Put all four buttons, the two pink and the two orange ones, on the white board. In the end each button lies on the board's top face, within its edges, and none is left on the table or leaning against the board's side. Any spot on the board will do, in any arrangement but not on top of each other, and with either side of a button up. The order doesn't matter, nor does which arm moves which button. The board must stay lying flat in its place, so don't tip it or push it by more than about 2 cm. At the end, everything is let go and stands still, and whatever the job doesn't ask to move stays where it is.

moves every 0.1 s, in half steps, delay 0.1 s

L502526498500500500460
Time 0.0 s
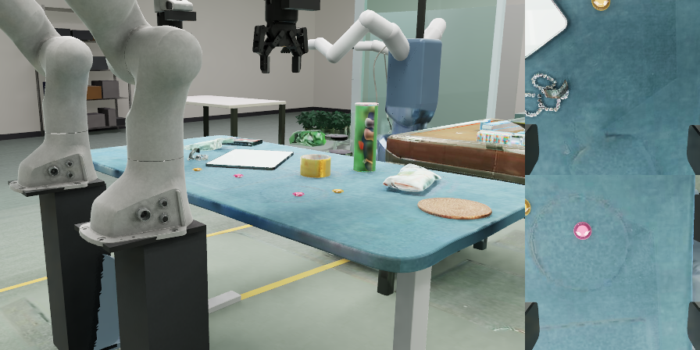C512 R510505556500600501420501440085e416422482 L433504653499600502421501439085e338423580

L505550495500500500460
L513572492500500500463
L521570487498500500473
L520568485498500500483
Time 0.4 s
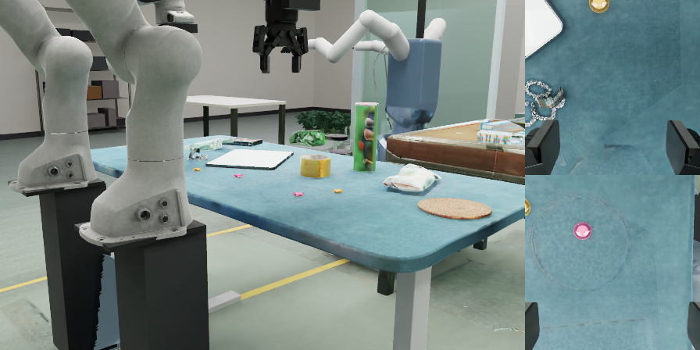C512 R510505556500600501420501440085e416422482 L434514652499600502420500439057e340421581

L513540492500500498493
L513540490
L518548486
L524572479
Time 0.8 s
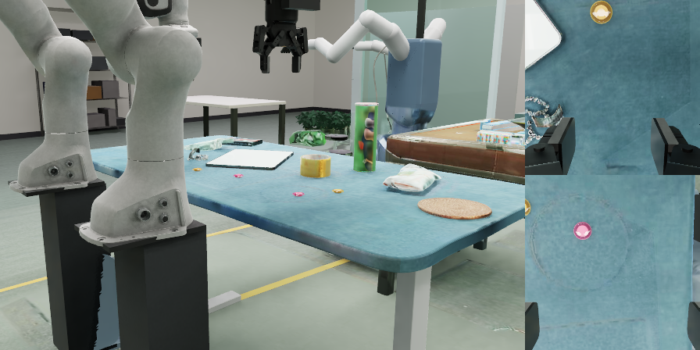C512 R510505556500600501420501440085e416422482 L436524649500600502420501440045e344419585

L519546490
L517538492
L518544486
L524572479
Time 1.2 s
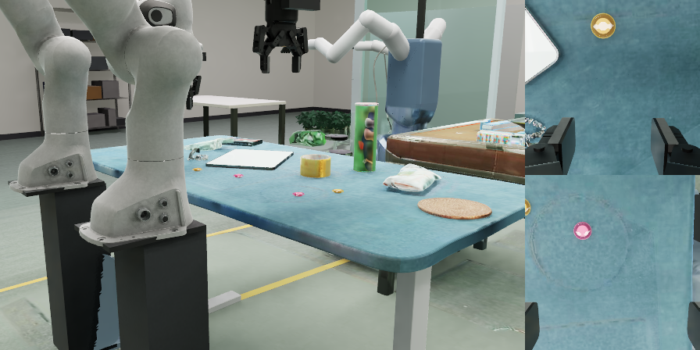C512 R510505556500600501420501440085e416422482 L440535647500600502420501440045e351417589

L519546488
L517538492498500500500
L518544486
L526572479
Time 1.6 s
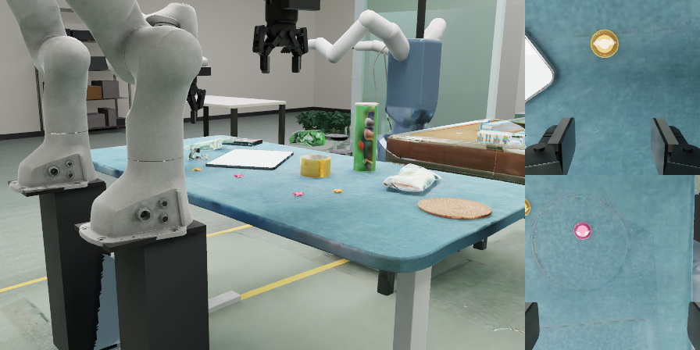C512 R510505556500600501420501440085e416422482 L443545644499600501420500440045e360415595

L519546488
L517538490
L519544488
L522564481
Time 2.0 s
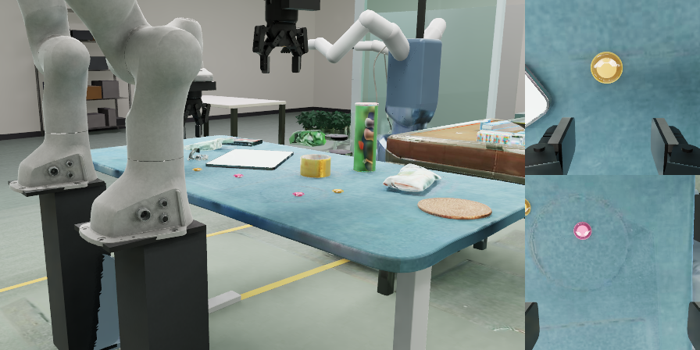C512 R510505556500600501420501440085e416422482 L447555641499600501420500440045e371414602

L521560487
L515540494
L511532495
L507522495
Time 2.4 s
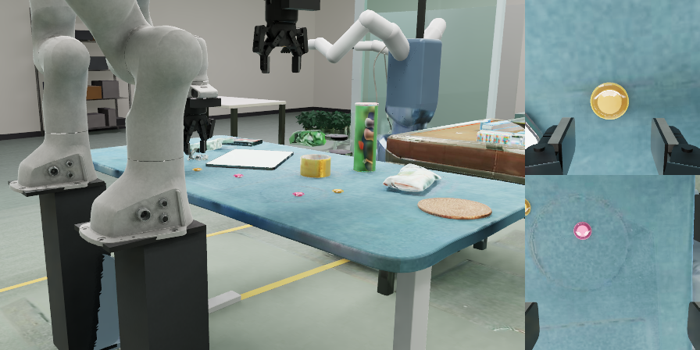C512 R510505556500600501420501440085e416422482 L450566638499600501420500440045e383416609

L506516499
L504516499
L506520497
L506520497498500498500
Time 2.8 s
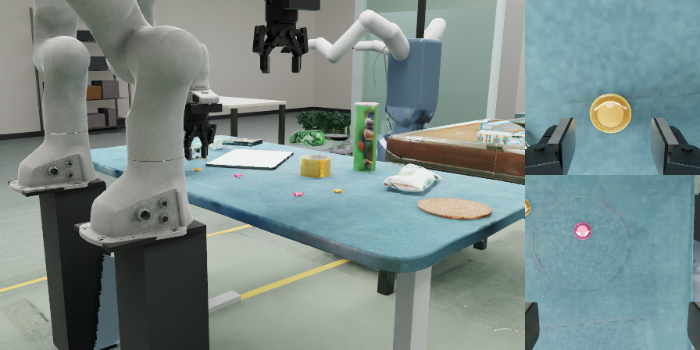C512 R510505556500600501420501440085e416422482 L451570637499600501420500440045e387417611

L504510499
L502508500
L502512498
L504516498
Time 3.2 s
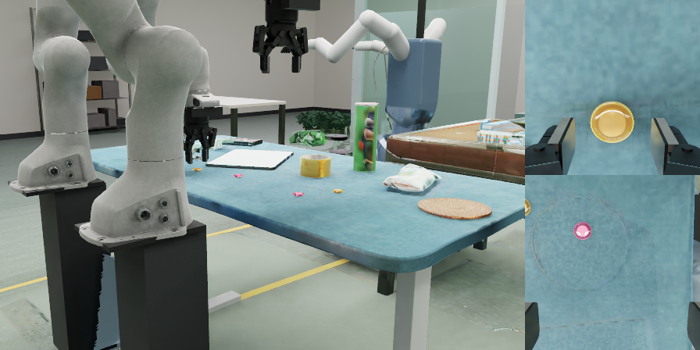C512 R510505556500600501420501440085e416422482 L451572637500600500420500440045e390418613

L504514499
L502506502
hold
hold
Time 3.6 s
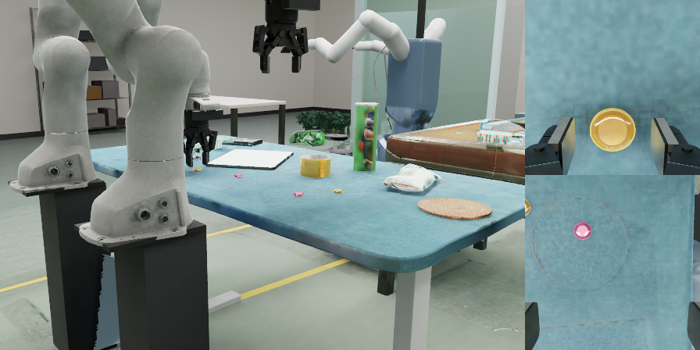C512 R510505556500600501420501440085e416422482 L452575637500600500420500440045e393419615

hold
L500506502
L498512502
L498514502
L500514502
L502512502
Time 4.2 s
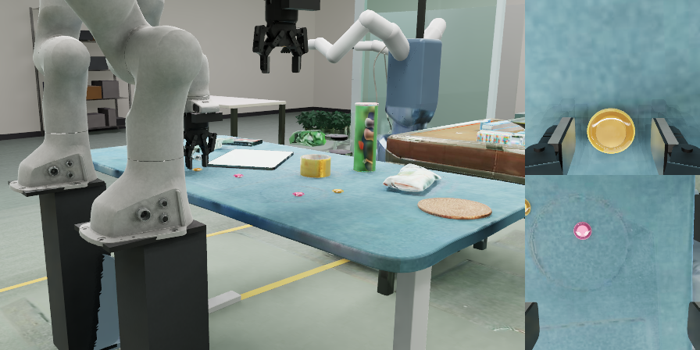C512 R510505556500600501420501440085e416422482 L451576637500600500420500440045e394420616

L502512500
L502514500
L502512500
L502514502
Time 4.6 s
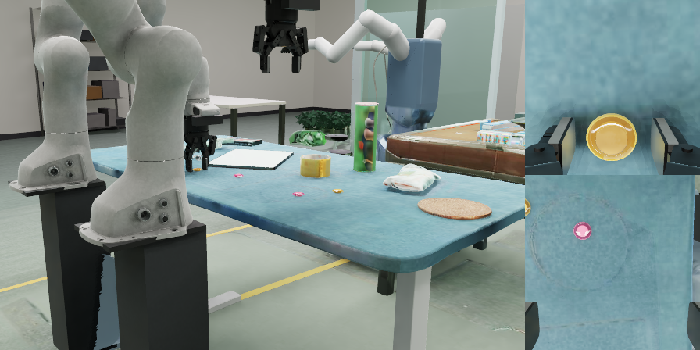C512 R510505556500600501420501440085e416422482 L451578637500600500420500440045e396421618

L500500500
hold
L500498500
hold
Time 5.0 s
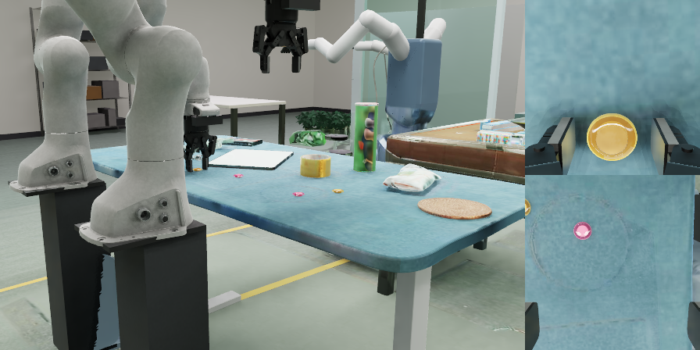C512 R510505556500600501420501440085e416422482 L451578637500600500420500440045e396421617

L500496498500500500460
L498494498500500500460
L498496498500500500460
L500498500500500500468
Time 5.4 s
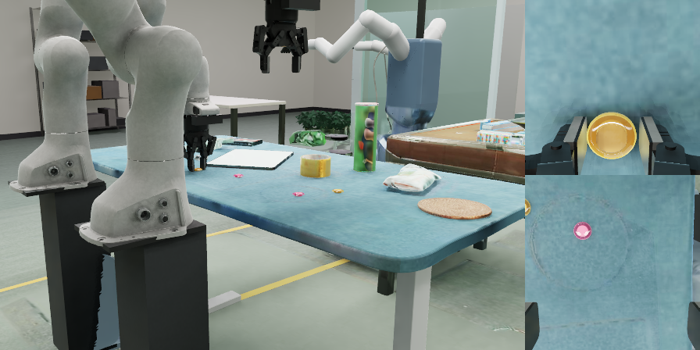C512 R510505556500600501420501440085e416422482 L451578637500600500420500440029e396421617

L500500500500500500473
L500500500500500500473
L500486500500500500473
L500472500
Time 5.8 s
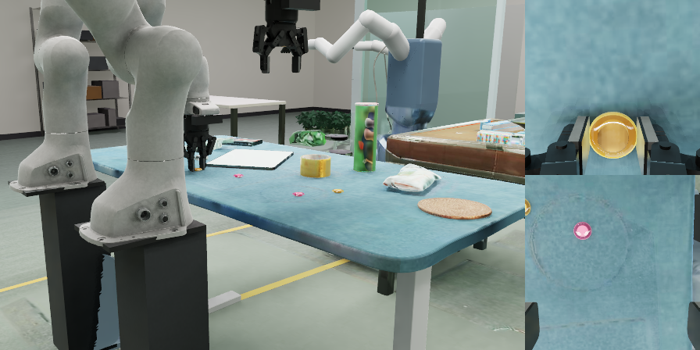C512 R510505556500600501420501440085e416422482 L451578637500600500420500440027e395420617

L516456512
L531454522
L551470534
L557486537
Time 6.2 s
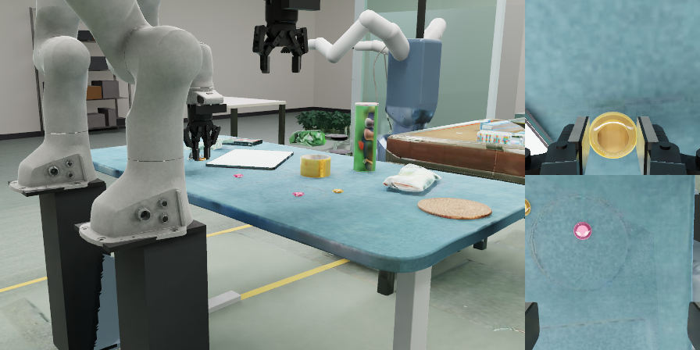C512 R510505556500600501420501440085e416422482 L456569641501600501420501439027e390418614

L555496537
L555500539
L553500540
L542502531
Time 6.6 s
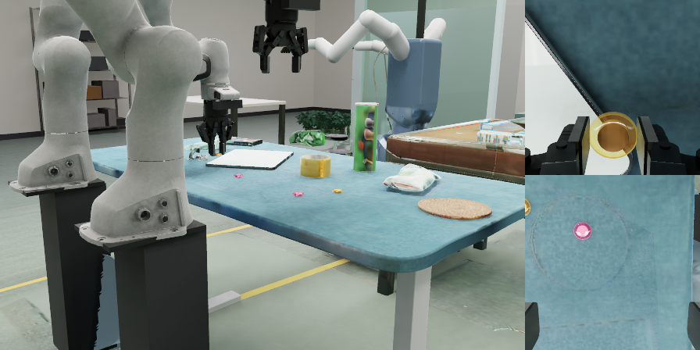C512 R510505556500600501420501440085e416422482 L467568648501600500420501439027e395421618

L534508526
L527510521
L527512521
L520514516
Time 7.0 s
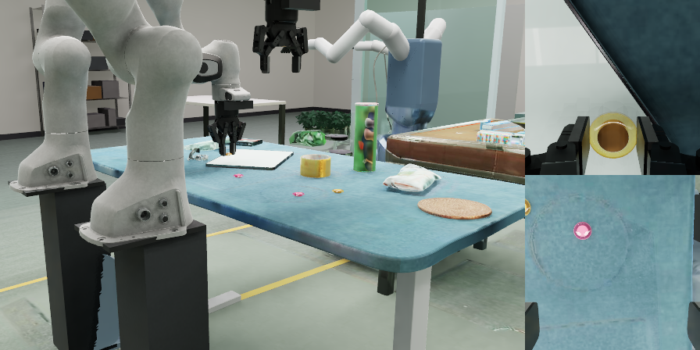C512 R510505556500600501420501440085e416422482 L475569653500600500420501439027e400424622

L513514508
L509514505
L509512507
L507512505
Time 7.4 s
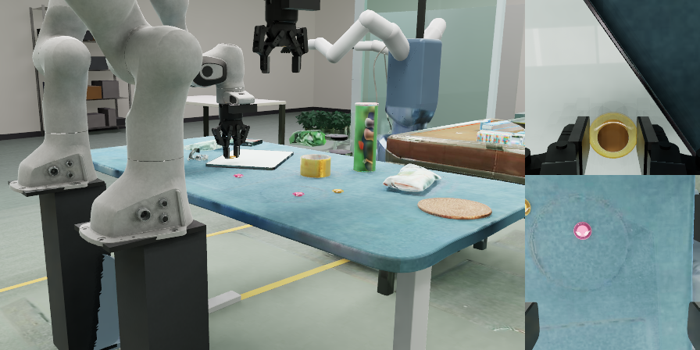C512 R510505556500600501420501440085e416422482 L477572655500600500420500440027e404426624

L502514504
L502516502
L502512502500500500518
L502506502500500502518
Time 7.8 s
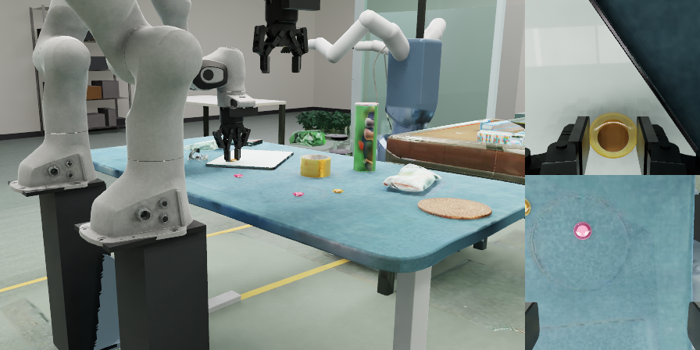C512 R510505556500600501420501440085e416422482 L478574656500600500420500440027e405427625

L502502502500500502518
L500500502500500500511
hold
hold
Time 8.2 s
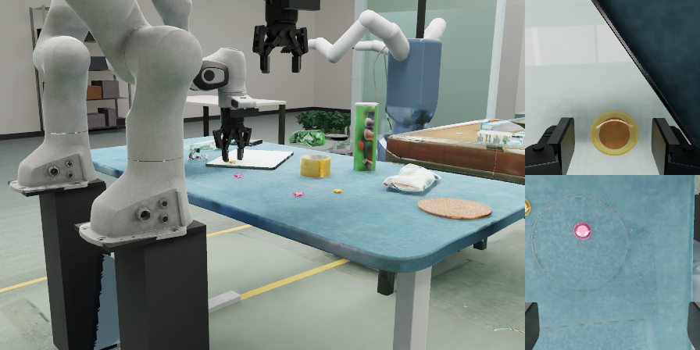C512 R510505556500600501420501440085e416422482 L478575656500600500420500440045e406428625

hold
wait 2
L502482488
L505464475
L506462451
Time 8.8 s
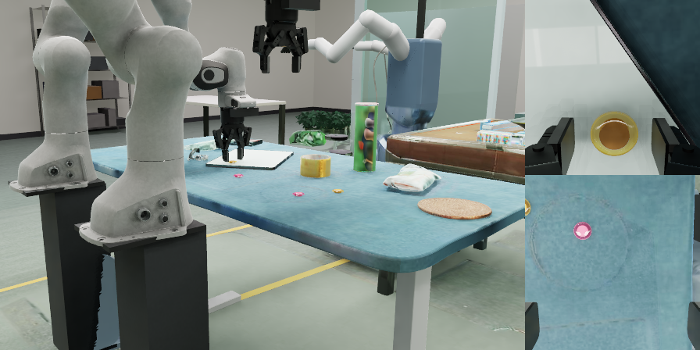C512 R510505556500600501420501440085e416422482 L478573655500600500420500440045e405427624

L506476435
L506492433
L508496436
L508494436
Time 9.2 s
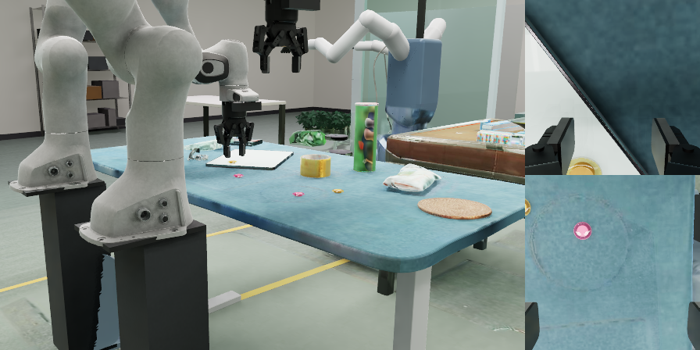C512 R510505556500600501420501440085e416422482 L480569642500600500420500440045e403424619

L508498433
L510502432
L509504440
L506504453
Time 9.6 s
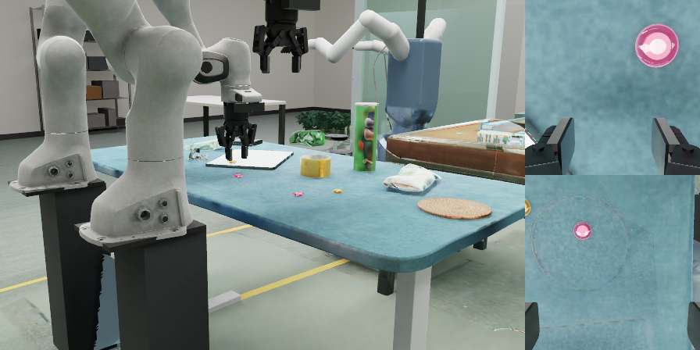C512 R510505556500600501420501440085e416422482 L482569628500600500420500440045e403423615

L505508459
L504510467
L504512469
L504506483
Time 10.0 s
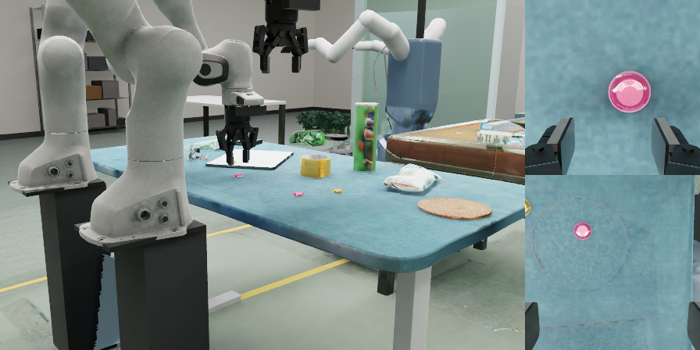C512 R510505556500600501420501440085e416422482 L483570619500600500420500440045e404424613

L503506492
L503510492
L502514488
L502512488
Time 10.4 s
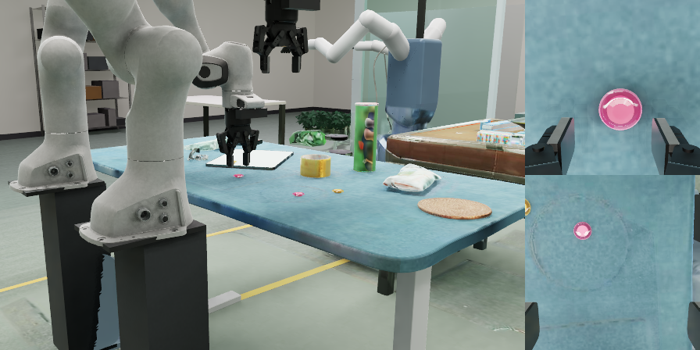C512 R510505556500600501420501440085e416422482 L483572616500600500420500440045e406424612

L503510496
L502512500
L502516500
L502510500
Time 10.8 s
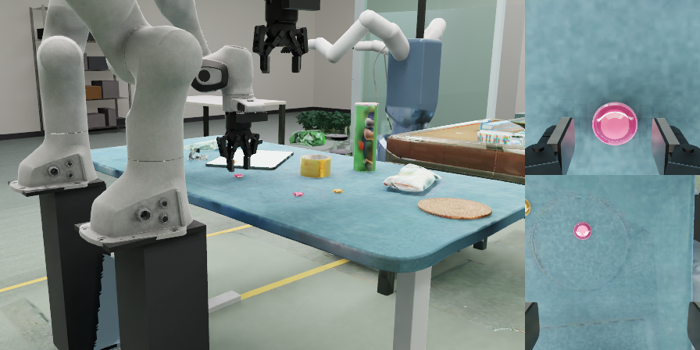C512 R510505556500600501420501440085e416422482 L484574615500600500420500440045e408426612

hold
hold
hold
hold
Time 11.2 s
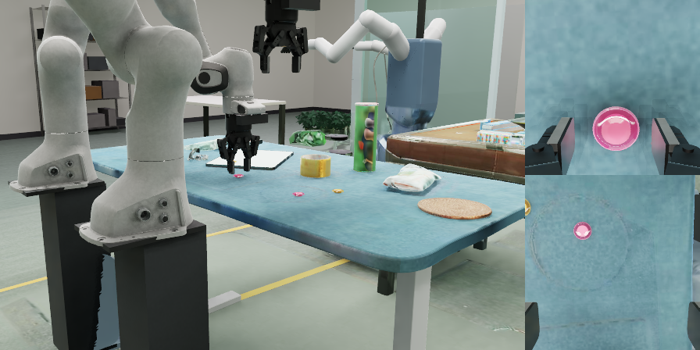C512 R510505556500600501420501440085e416422482 L484575615500600500420500440045e409426613

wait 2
L498504500
L498510498
L498514498
L500516498
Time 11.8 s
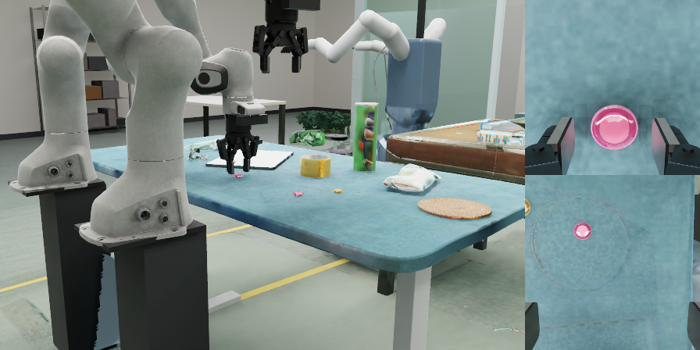C512 R510505556500600501420501440085e416422482 L483576615499600500420500440045e409426613

L500514500
L502514500
L502514500
L502514500
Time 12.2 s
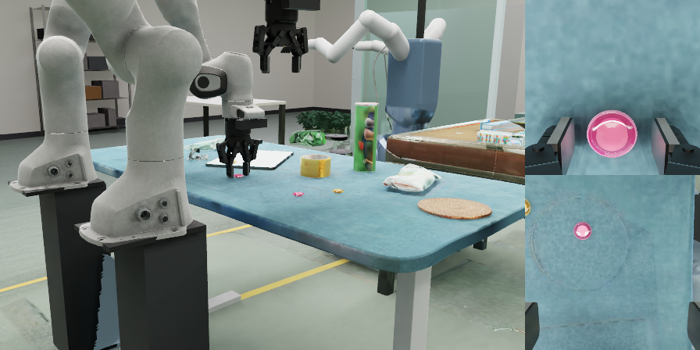C512 R510505556500600501420501440085e416422482 L483578615500600500420500440045e411428613

L500500500
hold
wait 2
L500498500500500500460
L500496500500500500460
